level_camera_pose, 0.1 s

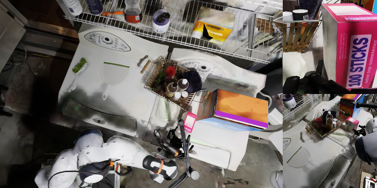R 267 1129 11, 56 20 81, 83 -2 -56, 85. Camera 1210, 0 98 22, 100 0 0
R567782253556520581583498444085

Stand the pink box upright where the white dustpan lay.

R570786258551523583585500447085
